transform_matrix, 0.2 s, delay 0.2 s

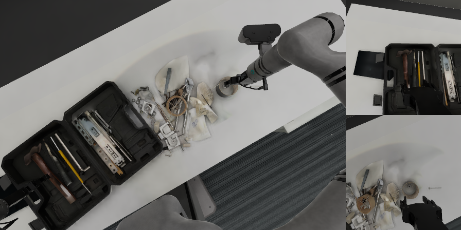R 267 -486 118, 1 0 -100, -41 -91 0, 64. L 298 296 142, 14 2 -99, 16 -99 0, 63. Camera 246 -192 706, 6 -5 -100, -49 -87 1
right matrix: 0.913 -0.407 0.005 0.267 -0.407 -0.913 -0.005 -0.486 0.007 0.002 -1.000 0.118; gripper: 0.064
left matrix: 0.978 0.156 0.138 0.298 0.155 -0.988 0.017 0.296 0.139 0.004 -0.990 0.142; gripper: 0.063

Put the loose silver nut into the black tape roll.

done
